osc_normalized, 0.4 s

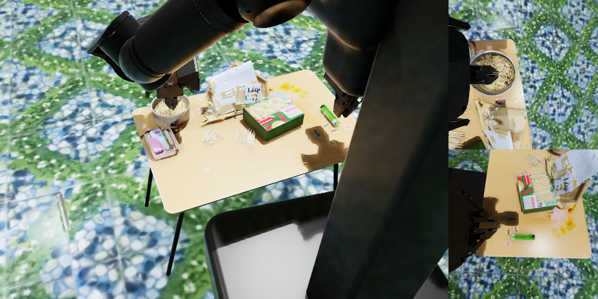R 248 -159 95, 9 18 -98, 2 -98 -17, 14. L 494 252 54, 30 -5 -95, -18 -98 0, 0. Camera -457 447 835, 66 -25 -71, -36 -93 0

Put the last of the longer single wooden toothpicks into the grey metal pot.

[-0.043, 0.083, -0.022, -0.046, -0.013, 0.261, 0.75, -0.003, -0.004, 0.051, 0.000, 0.000, 0.000, 0.75]
